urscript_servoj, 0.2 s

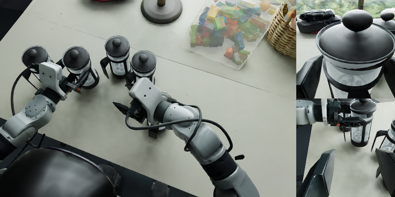R joints -52 -40 35 -21 57 42 23, 269 69 180, 18 93 -32, 98 -19 -1, 49. L joints 8 60 -4 -21 -56 -1 12, 333 240 135, 99 -9 -11, -9 -100 0, 69. Camera 83 -70 686, 37 14 -92, 35 -94 0
servoj([-0.9015, -0.7054, 0.6048, -0.3627, 1.0027, 0.7297, 0.3985]) # right
rq_move(104) # right
servoj([0.1475, 1.0415, -0.0781, -0.3604, -0.9700, -0.0240, 0.2167]) # left
rq_move(44) # left

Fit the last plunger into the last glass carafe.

servoj([-0.8665, -0.7828, 0.5624, -0.4504, 1.0420, 0.7455, 0.4124]) # right
rq_move(103) # right
servoj([-0.0964, 0.9790, -0.1649, -0.1904, -0.9716, 0.0861, 0.3046]) # left
rq_move(93) # left
